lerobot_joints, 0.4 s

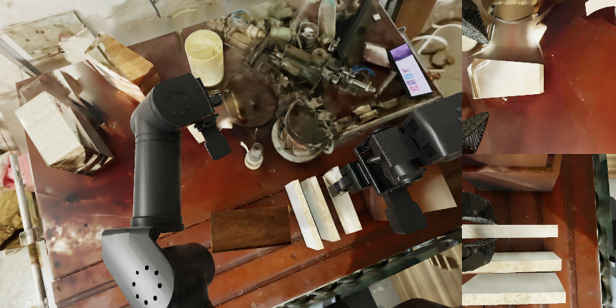R joints -99 -37 108 -125 -2 -1 74, 279 -49 94, -14 1 -99, 6 100 0, 19. L joints -77 30 -66 -51 -58 -58 -58, 630 235 58, 32 5 -95, -14 99 0, 95. Camera 311 242 765, 23 -9 -97, -36 -93 0
{"right_j1.pos": -98.8, "right_j2.pos": -37.5, "right_j3.pos": 107.7, "right_j4.pos": -125.2, "right_j5.pos": -1.8, "right_j6.pos": -0.6, "right_j7.pos": 74.5, "right_grip.pos": 20, "left_j1.pos": -76.6, "left_j2.pos": 30.0, "left_j3.pos": -66.4, "left_j4.pos": -51.4, "left_j5.pos": -57.9, "left_j6.pos": -58.3, "left_j7.pos": -58.4, "left_grip.pos": 100}

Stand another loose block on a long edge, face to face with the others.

{"right_j1.pos": -96.7, "right_j2.pos": -36.4, "right_j3.pos": 109.7, "right_j4.pos": -124.1, "right_j5.pos": 1.1, "right_j6.pos": -0.1, "right_j7.pos": 72.5, "right_grip.pos": 0, "left_j1.pos": -76.6, "left_j2.pos": 27.7, "left_j3.pos": -68.4, "left_j4.pos": -46.4, "left_j5.pos": -62.4, "left_j6.pos": -58.1, "left_j7.pos": -52.2, "left_grip.pos": 92}
